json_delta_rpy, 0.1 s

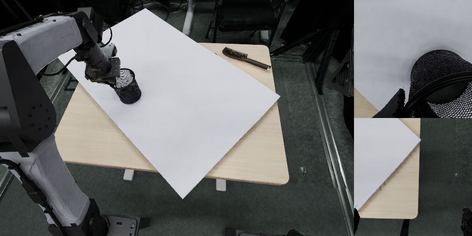R 281 -274 310, 47 1 -88, 0 -100 -1, 94. L 438 291 76, 18 4 -98, 17 -99 -1, 11. Camera 57 0 563, 47 10 -88, 11 -99 -5

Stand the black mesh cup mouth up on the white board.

{"right": {"position": {"x": 8.4, "y": 1.2, "z": -5.4}, "rotation": {"roll": -1.0, "pitch": -0.2, "yaw": 1.6}}, "left": {"grip": 0.48}}
